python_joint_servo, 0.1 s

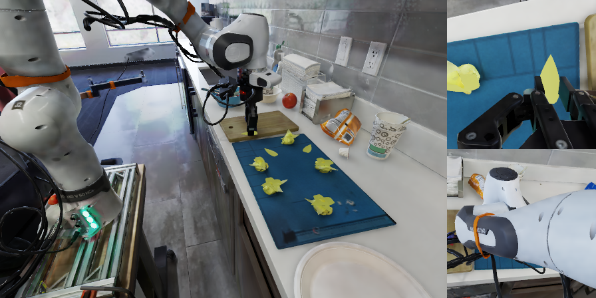R joints 7 5 4 -131 -2 137 24, 517 101 81, 0 -1 -100, 20 98 0, 24. Camera 289 -535 451, 17 82 -55, 97 -22 -4
arm.servo_j([0.117, 0.089, 0.077, -2.286, -0.032, 2.395, 0.413])
arm.gripper.move(0.024)

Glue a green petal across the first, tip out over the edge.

arm.servo_j([0.099, 0.145, 0.092, -2.230, -0.021, 2.391, 0.158])
arm.gripper.move(0.000)
